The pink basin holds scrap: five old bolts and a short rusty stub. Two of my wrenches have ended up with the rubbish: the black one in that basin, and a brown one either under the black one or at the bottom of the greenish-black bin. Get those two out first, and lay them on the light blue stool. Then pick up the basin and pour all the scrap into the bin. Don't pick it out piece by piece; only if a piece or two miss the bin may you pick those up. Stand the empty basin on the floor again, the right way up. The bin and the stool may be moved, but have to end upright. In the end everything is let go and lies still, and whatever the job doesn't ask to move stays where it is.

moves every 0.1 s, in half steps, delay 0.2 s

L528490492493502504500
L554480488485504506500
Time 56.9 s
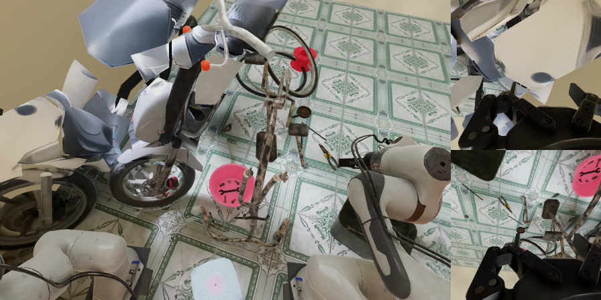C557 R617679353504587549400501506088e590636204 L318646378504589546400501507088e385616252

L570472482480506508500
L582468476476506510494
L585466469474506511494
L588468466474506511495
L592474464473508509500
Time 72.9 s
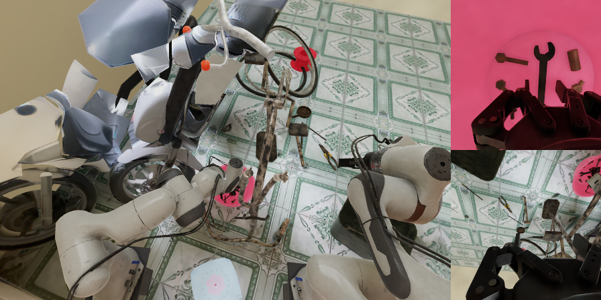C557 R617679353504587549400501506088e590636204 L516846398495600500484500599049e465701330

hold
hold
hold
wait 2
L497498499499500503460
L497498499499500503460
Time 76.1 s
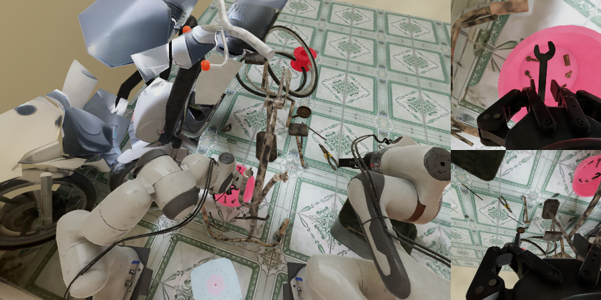C557 R617679353504587549400501506088e590636204 L509809384503600501483499599032e463657324

L484472479501502493490
L490478485503502492490
L494480488503502492490
L494480488503502492490
L491482487
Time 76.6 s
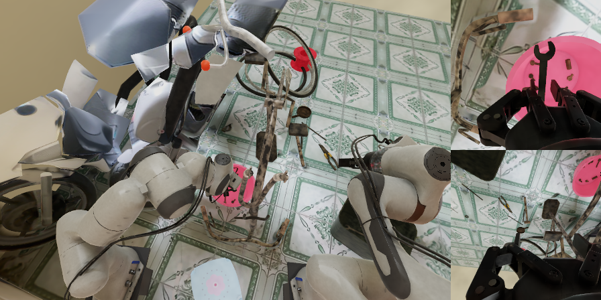C557 R617679353504587549400501506088e590636204 L507806381504600501483500599032e461652323

L490486489
L492490493
L496496497
hold
L503506501
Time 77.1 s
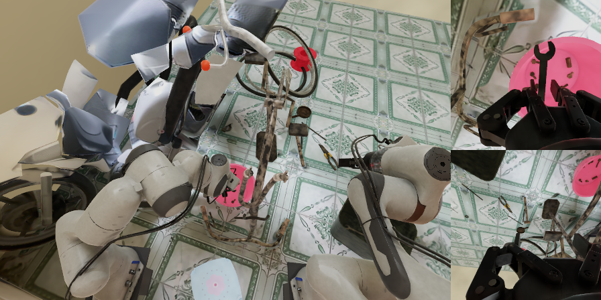C557 R617679353504587549400501506088e590636204 L505803379507600502484499599032e458649323

L504506503
L504506503
L502506504
L502506504
L502506504
L502506504
L502506504
L482486482
L461464459499500498490
L436438432497502499490
L416414408495504498490
L414404400493504499490
L422404401493504499490
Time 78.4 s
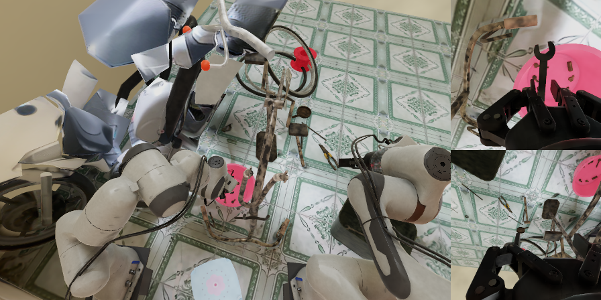C557 R617679353504587549400501506088e590636204 L501802375507600502484499599032e456645321

L428410404493504499490
L440420405494504501490
L447428401494504501490
L452432399495504503490
L464436392495504503490
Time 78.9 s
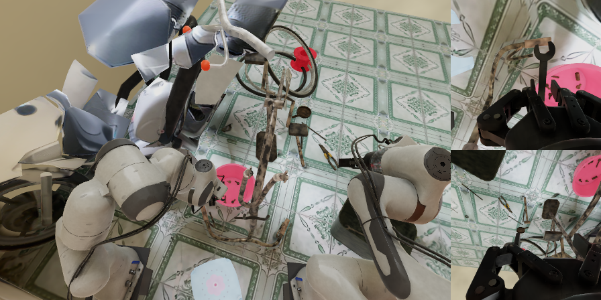C557 R617679353504587549400501506088e590636204 L490790360506600498485503599032e447631314

L472438390493504504490
L477440390494504505490
L481446390494504505490
L485452388492504506490
L489456387492504506490
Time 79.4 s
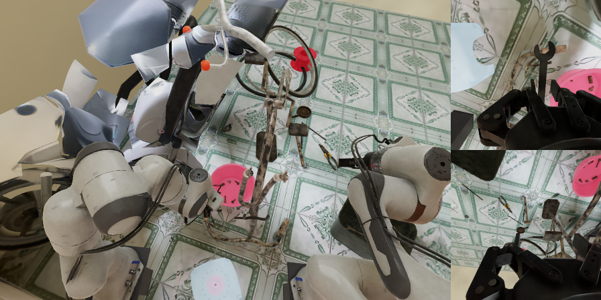C557 R617679353504587549400501506088e590636204 L486782344505600496489505599032e440622305

L493462386493502508490
L497466386495502507490
L500470387495504507490
L503478388497504506490
L504484390497504506490
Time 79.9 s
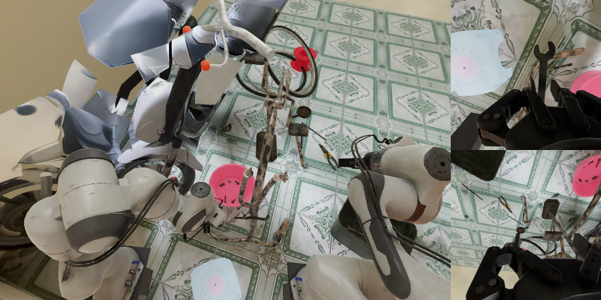C557 R617679353504587549400501506088e590636204 L487778325502600493491507599032e436617296

L505490392497502506490
L508500394499502507490
L510506398501502506490
L512514401503502505490
L512526406505502506490
